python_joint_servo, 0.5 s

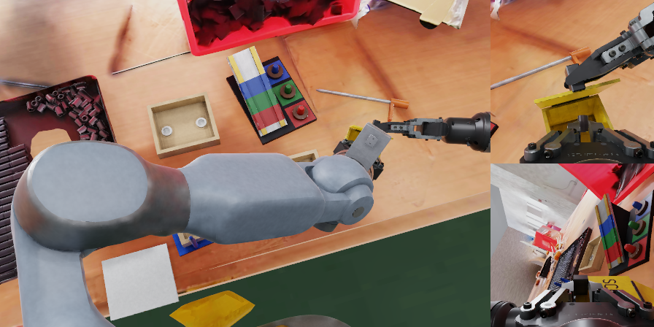R joints -4 20 -66 75 112 -19 -63, 474 -249 127, 37 92 -12, 35 -26 -90, 18. L joints 150 89 -89 -92 -117 10 -33, 460 -245 50, 40 -52 -76, -79 -61 0, 12. Camera 210 80 837, 34 -9 -94, -27 -96 0
right.servo_j([-0.076, 0.344, -1.154, 1.301, 1.959, -0.337, -1.097])
right.gripper.move(0.018)
left.servo_j([2.615, 1.545, -1.552, -1.599, -2.045, 0.172, -0.582])
left.gripper.move(0.012)

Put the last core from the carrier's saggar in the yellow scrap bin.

right.gripper.move(0.000)
left.servo_j([2.651, 1.532, -1.584, -1.588, -2.009, 0.200, -0.595])
left.gripper.move(0.027)
